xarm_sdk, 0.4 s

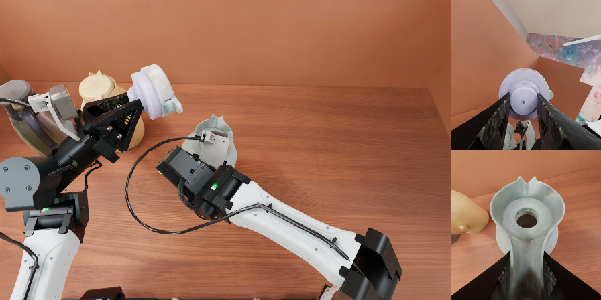R 322 37 214, 73 0 -69, -15 -98 -16, 29. L 304 152 461, 62 -72 31, -78 -50 39, 36. Camera 0 7 840, 50 -2 -87, 0 -100 2
right.set_servo_cartesian([321.6, 36.5, 213.5, -167.0, -45.0, -17.8])
right.set_gripper_position(264)
left.set_servo_cartesian([304.5, 152.4, 461.2, 50.9, -60.1, 76.0])
left.set_gripper_position(325)

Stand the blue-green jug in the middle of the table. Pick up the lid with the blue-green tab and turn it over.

right.set_servo_cartesian([313.9, 61.1, 190.5, -177.6, -50.1, -10.8])
right.set_gripper_position(48)
left.set_servo_cartesian([304.6, 152.4, 461.0, 50.9, -60.1, 76.0])
left.set_gripper_position(105)
